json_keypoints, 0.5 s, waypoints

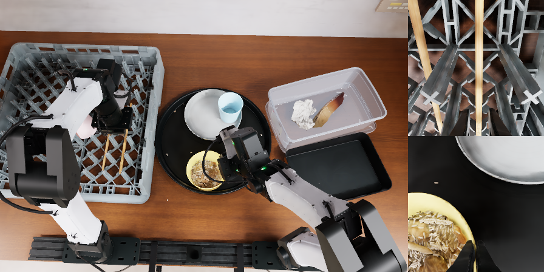R 257 -70 62, 43 43 -80, 51 -84 -18, 5. L 322 231 88, -5 -1 -100, -2 -100 1, 16. Camera -47 -32 912, 40 2 -92, 3 -100 -1
{"right": {"points": [205.6, -121.3, 157.7, 251.0, -59.9, 64.3, 263.5, -80.6, 59.9]}, "left": {"points": [327.6, 232.0, 208.3, 321.7, 213.1, 88.6, 322.3, 249.6, 88.4]}}

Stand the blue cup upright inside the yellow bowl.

{"right": {"points": [207.4, -180.9, 227.1, 260.3, -117.9, 139.2, 270.7, -134.7, 135.7]}, "left": {"points": [341.3, 209.2, 284.0, 338.1, 190.8, 164.1, 338.7, 226.9, 164.0]}}
